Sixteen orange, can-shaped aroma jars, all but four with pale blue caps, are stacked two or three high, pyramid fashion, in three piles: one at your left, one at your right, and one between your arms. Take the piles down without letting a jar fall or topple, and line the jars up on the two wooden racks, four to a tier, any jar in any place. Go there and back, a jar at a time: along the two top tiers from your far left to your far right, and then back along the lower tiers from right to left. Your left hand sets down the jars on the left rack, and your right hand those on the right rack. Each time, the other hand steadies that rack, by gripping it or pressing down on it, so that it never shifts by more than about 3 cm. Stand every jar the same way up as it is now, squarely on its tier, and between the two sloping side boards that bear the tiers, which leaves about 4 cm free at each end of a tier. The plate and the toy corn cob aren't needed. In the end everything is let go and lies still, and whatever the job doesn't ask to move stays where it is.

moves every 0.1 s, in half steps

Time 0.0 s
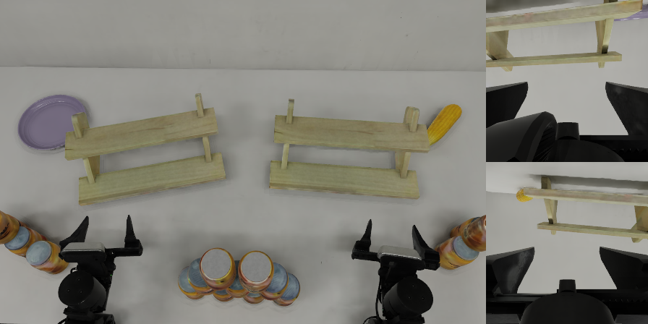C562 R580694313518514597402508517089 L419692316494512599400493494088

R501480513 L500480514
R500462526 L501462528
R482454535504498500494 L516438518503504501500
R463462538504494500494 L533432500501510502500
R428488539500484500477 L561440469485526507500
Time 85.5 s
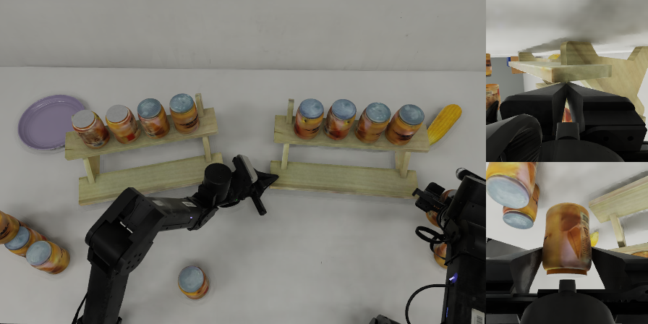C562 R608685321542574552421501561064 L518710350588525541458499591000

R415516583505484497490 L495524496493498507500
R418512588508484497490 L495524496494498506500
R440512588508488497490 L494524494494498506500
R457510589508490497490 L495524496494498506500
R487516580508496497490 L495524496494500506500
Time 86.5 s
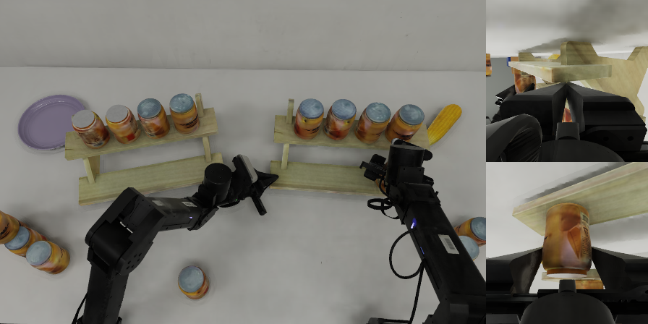C562 R591699348533574558413501549065 L518710350587526541458499591000

R504504507 L496524493494500506500
L496524493494500506500
L494524494494500506500
L495524496494500506500
L494524494494500506500
L496524493494500506500
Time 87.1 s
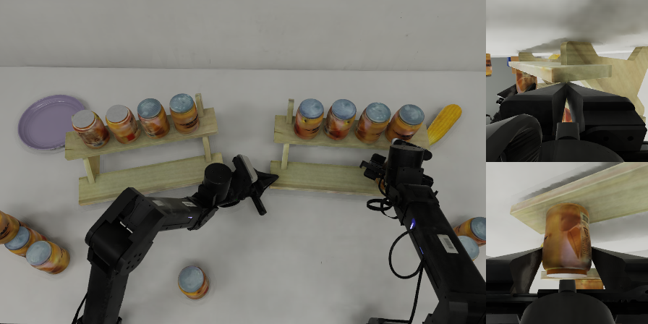C562 R592699349534572560413501549065 L518710350588526541458499591000

L496524493494498506500
L494524494494498506500
L495524496494498506500
L495524496493500507500
L495524496493500507500
L494526494494500506500
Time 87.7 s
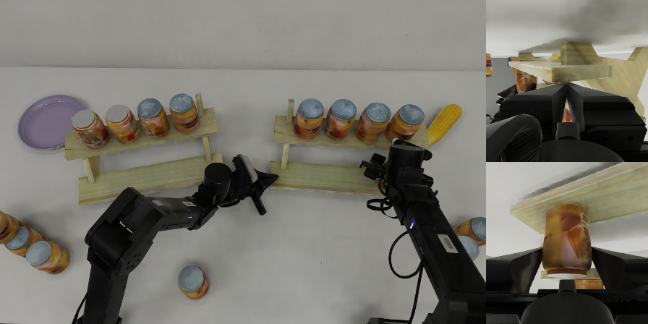C562 R592699349534572560413501549065 L518710350588526541458500591000

L494524494494498506500
L495524496494498506500
R499502498500500500514 L495524496494498506500
R499502498500500500514 L494524494494498506500
R499500498500500500511 L495524496494498506500
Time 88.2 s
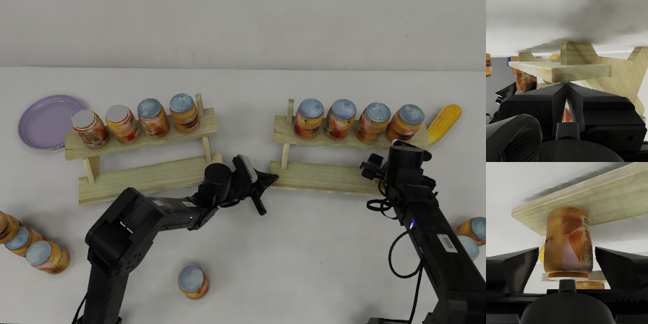C562 R592700348534573559413501549077 L518710350587525541458499591000

R498494501 L495524496494498506500
R498496501 L495524496494500506500
L495524496493500507500
L494524494493498507500
R494474494 L494524494494498506500
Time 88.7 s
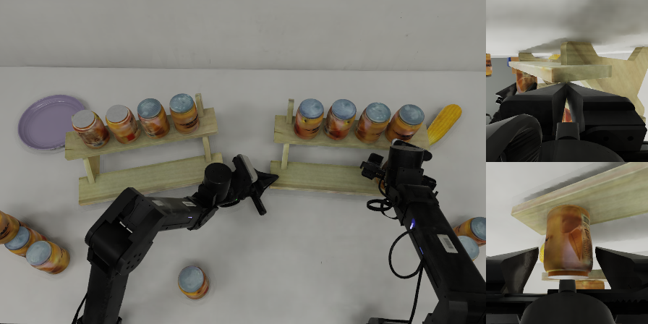C562 R592699348534573560413501549077 L518710350587526541458499591000

R491452487 L495524496494498506500
R488428467 L495524496494500506500
R487424449498504501500 L494524494494500506500
R498450418496510500505 L494524494494500506500
R512484395496514500505 L494524494494500506500
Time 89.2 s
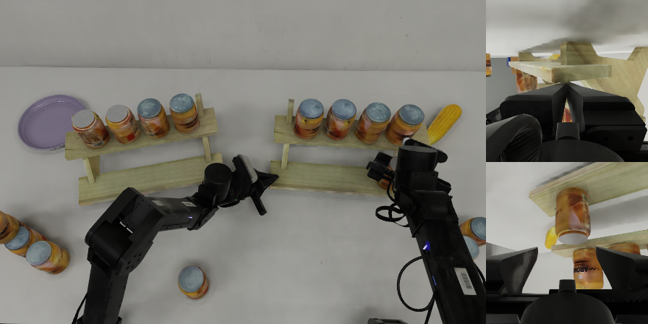C562 R590684337536571560414500551080 L518710350587526541458499591000

R538518381494520502507 L496524493494500506500
R560532379497524502505 L496524493494500506500
R570540382498526501505 L494524494494500506500
R568542388500522500500 L495524496494498506500
R564540395500518500500 L494524494494500506500
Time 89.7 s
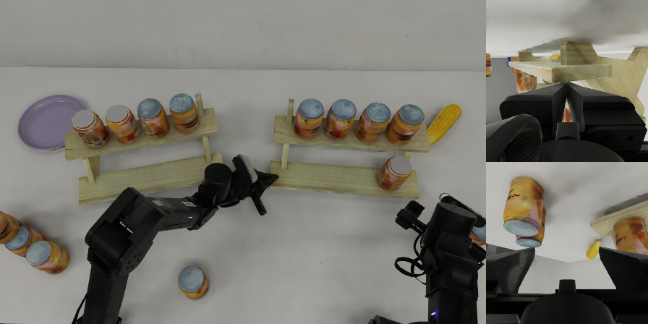C562 R606692307548572550428501569087 L518710350587526541458499591000

R559536406500512500500 L495524496494498506500
R544526432 L494524494494500506500
R531518452500498500500 L494524494494498506500
R514506481 L494524494494500506500
R502500499502494499500 L495524496494500506500
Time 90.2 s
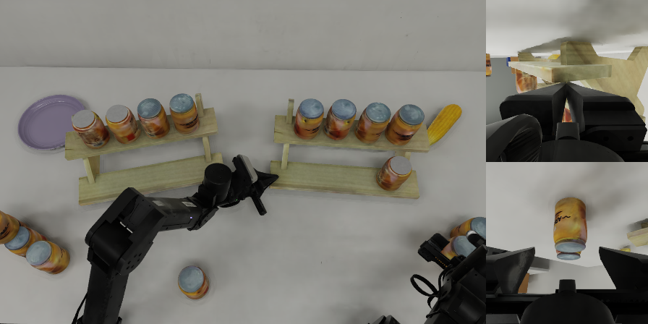C562 R615697292551573545433502574087 L518710350587526541457499590000

R499498506503494498500 L496524493494500506500
R499498503 L496524493494500506500
R500496504 L495524496494498506500
R499496506 L495524496494498506500
R499498503 L495524496494498506500
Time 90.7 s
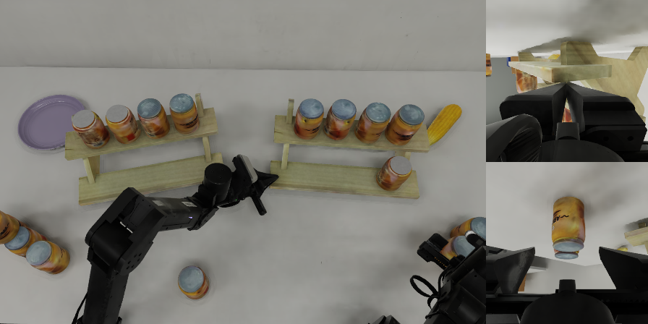C562 R615697293551572547431501572087 L518710350588526541458499591000

L495524496494498506500
L494524494494498506500
L495524496494498506500
L495524496494500506500
L494524494493500507500
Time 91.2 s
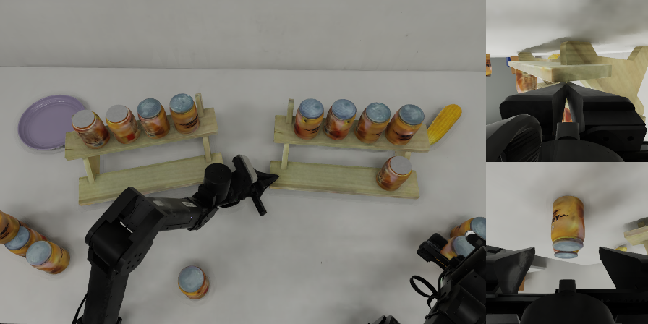C562 R615697293551572548431501572087 L518710350587525541458499591000

L494524494493500507500
L494524494494498506500
L494524494494500506500
L495524496494500506500
L496524493494500506500
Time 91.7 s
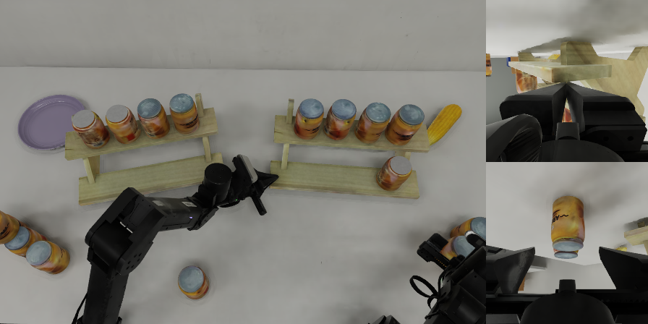C562 R615697293551572548431501572087 L518710350587526541458499591000

L496524493494500506500
L495524496494498506500
R509514511 L495524496494498506500
R519528519 L495524496494498506500
R529542527 L495524496494498506500
R536546534 L495524496494498506500
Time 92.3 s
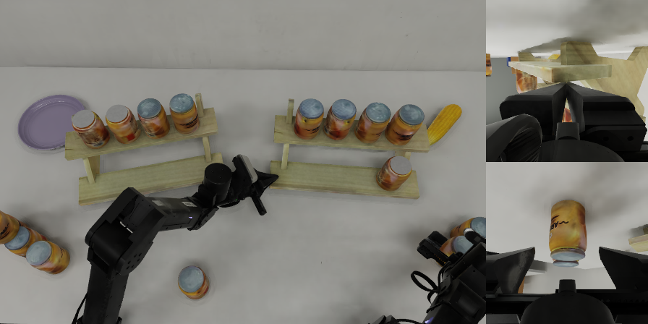C562 R618704296550573547431501572087 L518710350587526541458499591000

R535540532 L495524496494498506500
R530530528 L495524496494498506500
R521520522 L495524496494498506500
R515514516 L495524496494498506500
R508506509502500499460 L495524496494498506500
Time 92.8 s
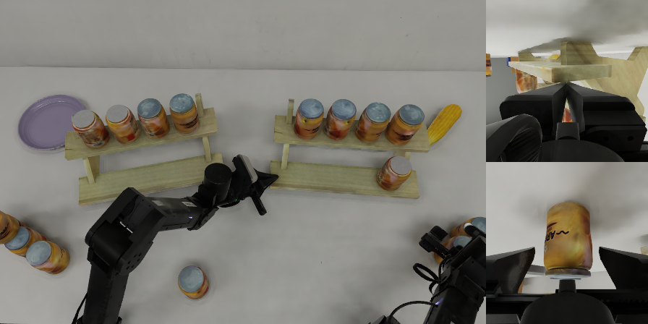C562 R624711301550572547431501572080 L518710350587526541458499591000

R502502503500500500460 L495524496494498506500
R500500500500500500471 L494524494494498506500
R500500500498500501480 L495524496494498506500
R500502500498500501480 L495524496494500506500
R500502500498500501480 L494524494494500506500
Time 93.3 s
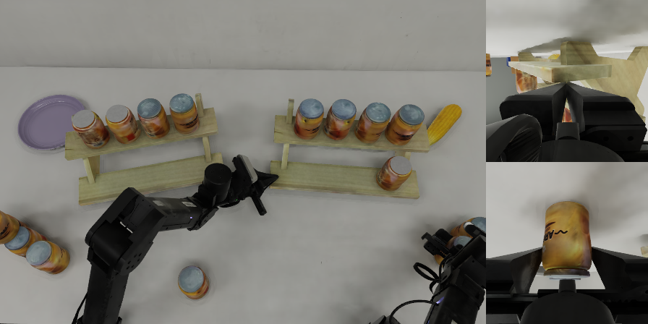C562 R624711302550572548431501572065 L518710350587525541458499591000

R496484498 L494524494494500506500
R490468495 L495524496493500507500
R469448510 L495524496494500506500
R452434526 L494526494494498506500
R427442546 L494524494494498506500
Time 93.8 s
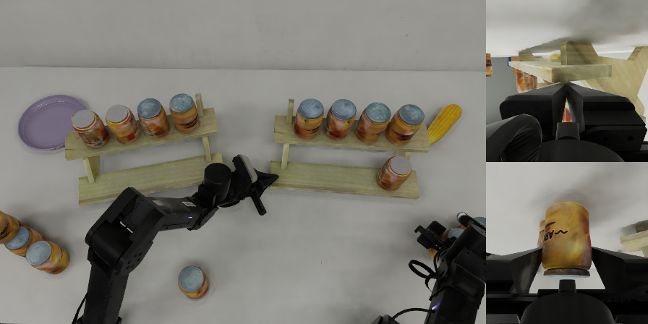C562 R617703304548573548428501570065 L518710350588525541458499591000

R413454558503504501490 L495524496494498506500
R407464566503506501490 L495526496493498507500
R411466569503508498490 L495524496493498507500
R411466573505508497490 L494524494493498507500
R413466572505508497490 L494524494494498506500
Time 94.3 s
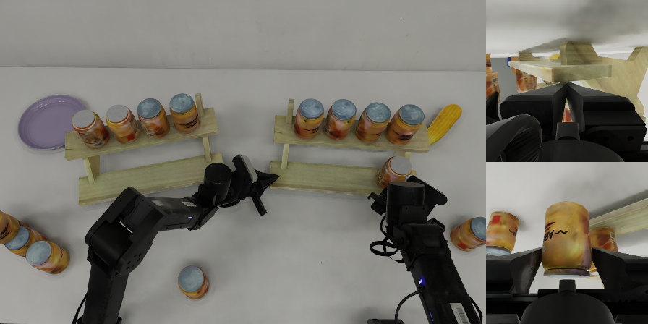C562 R592696321545575549425501566065 L518710350587526541458499591000

R416466570507508496490 L495524496494498506500
R419468566505508497490 L495524496494500506500
R431472563504508495490 L495524496494500506500
R442476558504508495490 L494524494494500506500
R473486555503508493490 L494524494494498506500
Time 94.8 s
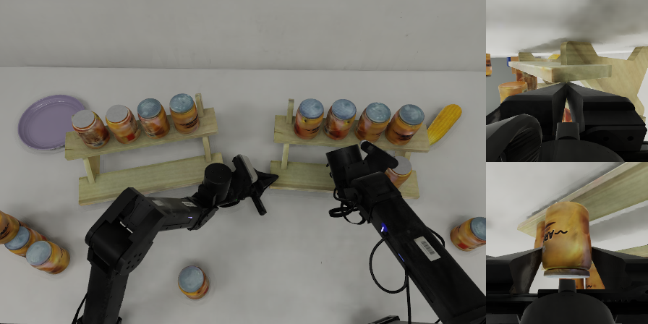C562 R570691338544575550425500566065 L518710350588526541458499591000

R495494555503506493490 L494524494494500506500
R522510550505504492490 L495524496494500506500
R539522546505504492490 L496524493494500506500
R533532533503502493490 L496524493494500506500
R517536520 L495524496494498506500
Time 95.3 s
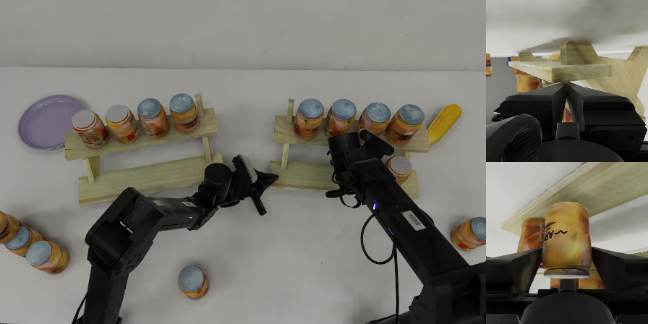C562 R572697349546574549426502567065 L518710350588525541458499591000

R506526510 L495524496494498506500
R505514508 L495524496494498506500
R506504506 L495524496494498506500
R506504501 L495524496494498506500
R506504501 L495524496494498506500
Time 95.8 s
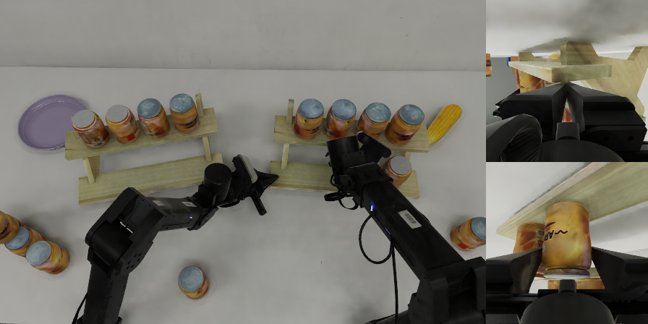C562 R572699350546573551425500567065 L518710350588525541458499591000

R506504501 L495524496494498506500
R504504500 L495524496494498506500
R504504500 L495524496494498506500
R504504500 L495524496494498506500
R503502498 L495524496494498506500
R503502498 L495524496494498506500
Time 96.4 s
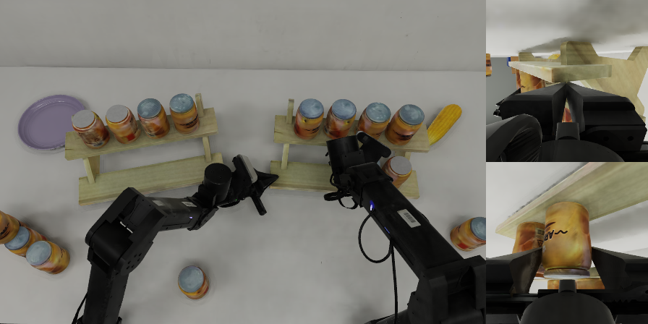C562 R573699351547572551426501567065 L518710350588525541458499591000

R502502496 L495524496494498506500
R502502496 L495524496494498506500
R502502496 L495524496494498506500
R502502496 L495524496494498506500
R502502496 L495524496494498506500
R502502496500502500514 L495524496494498506500
R502502496500502500514 L495524496494498506500
R502500499500500500510 L495524496494498506500
R497494507 L495524496494498506500
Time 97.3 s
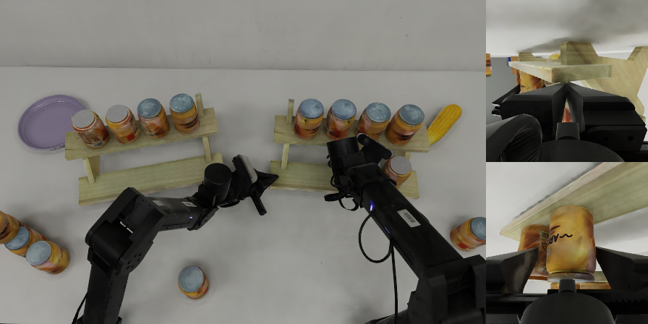C562 R574700349548573549426503568077 L518710350588525541458499591000

R495494508 L495524496494498506500
R496494505 L495524496493498507500
R492476498 L494524494493498507500
R487456491 L494526494494498506500
R484432475 L495524496494498506500
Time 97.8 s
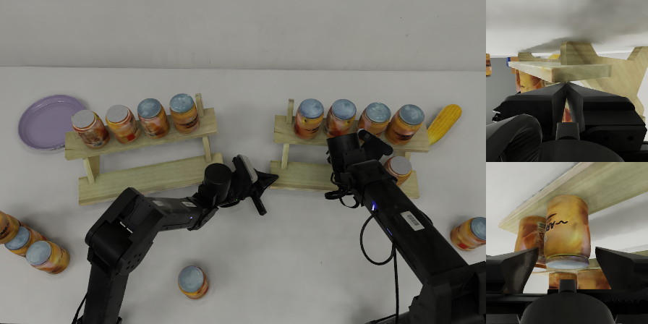C562 R572696350547572551426501567077 L518710350587526541457499590000

R483422459 L495524496494500506500
R494442435 L494524494493500507500
R505470419 L494524494493500507500
R542498414496506498506 L495524496494500506500
R572510419497506499506 L494524494494500506500
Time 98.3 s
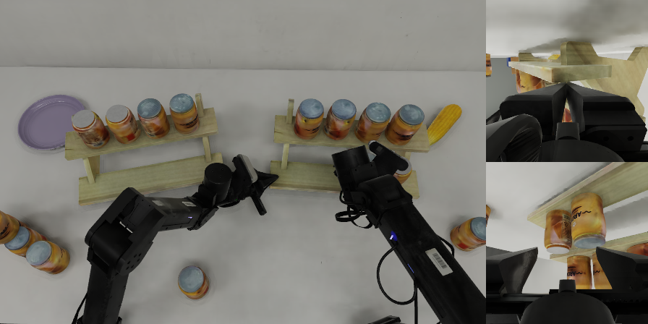C562 R575684333548572550427501569081 L518710350587526541458499591000

R600520429497506499506 L496524493494500506500
R606524442 L496524493494498506500
R607526448501500502505 L494524494494498506500
R605526449 L495524496494498506500
R606526451503496501500 L495524496494500506500
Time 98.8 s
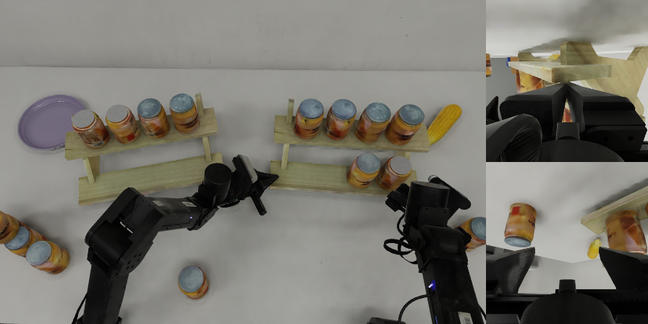C562 R603691316551573545433501574087 L518710350587526541457499590000

R605524452502496499500 L495524496494500506500
R597520459502494499500 L494524494494500506500
R591516464502492499500 L494524494494498506500
R568512476503490498500 L495524496494498506500
R550508485503490498500 L495524496494500506500
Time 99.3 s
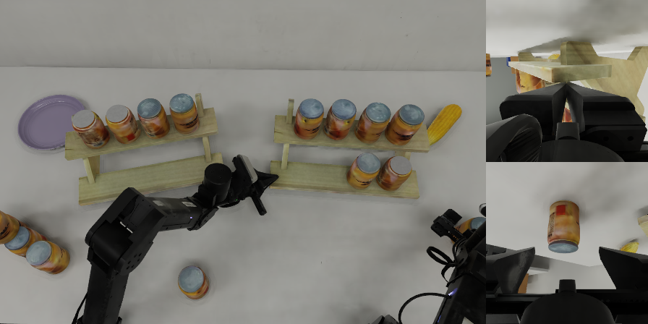C562 R626697304552574544434502575087 L518710350587525541458499591000

R524500497504492500500 L494524494494500506500
R506496506504494500500 L494524494494500506500
R498494508504496500500 L494524494493500507500
R500494507 L496524493494500506500
R500494507 L496524493494500506500
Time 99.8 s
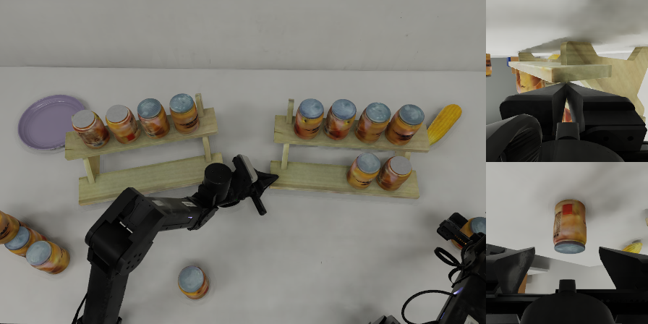C562 R628698304551573545433502574087 L518710350587526541458499591000

R500494507 L494524494494500506500
R499496506 L495524496494498506500
L496524493494500506500
L495524496494498506500
L495524496494498506500
L495524496494498506500
L495524496494498506500
L494524494494498506500
R510514508 L495524496494498506500
